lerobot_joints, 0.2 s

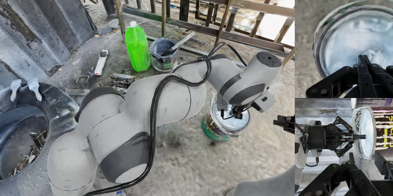R joints -11 20 -50 -135 54 64 104, 311 -428 233, 29 95 -11, -4 -10 -99, 40. L joints -52 28 -6 -92 1 119 38, 360 -271 194, -2 0 -100, 99 -15 -2, 3. Camera 5 -1 935, 50 14 -86, 8 -99 -12
{"right_j1.pos": -11.1, "right_j2.pos": 20.1, "right_j3.pos": -50.4, "right_j4.pos": -135.4, "right_j5.pos": 54.1, "right_j6.pos": 63.7, "right_j7.pos": 103.9, "right_grip.pos": 46, "left_j1.pos": -52.5, "left_j2.pos": 27.7, "left_j3.pos": -6.3, "left_j4.pos": -92.5, "left_j5.pos": 1.5, "left_j6.pos": 119.2, "left_j7.pos": 38.4, "left_grip.pos": 3}

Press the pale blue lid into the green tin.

{"right_j1.pos": -11.1, "right_j2.pos": 20.1, "right_j3.pos": -50.4, "right_j4.pos": -135.4, "right_j5.pos": 54.1, "right_j6.pos": 63.7, "right_j7.pos": 103.9, "right_grip.pos": 92, "left_j1.pos": -51.3, "left_j2.pos": 21.6, "left_j3.pos": -6.2, "left_j4.pos": -95.2, "left_j5.pos": 0.7, "left_j6.pos": 115.8, "left_j7.pos": 39.8, "left_grip.pos": 50}
